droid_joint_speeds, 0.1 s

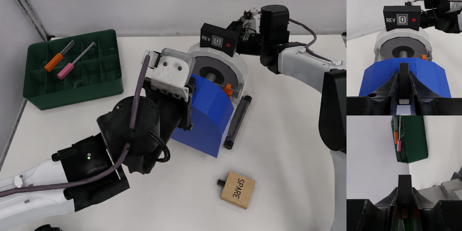R joints 12 135 100 10 -51 70, 529 -32 157, 39 88 -26, -10 -24 -97, 16. L joints -58 74 53 13 -34 -4, 292 9 303, 91 -41 -9, -41 -91 1, 12. Camera -3 6 703, 50 7 -86, 4 -100 -5

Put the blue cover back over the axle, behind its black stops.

[0.00, 0.00, 0.00, 0.00, 0.00, 0.00, 0.96, 0.12, 0.18, -0.01, 0.30, 0.10, 0.07, 1.00]
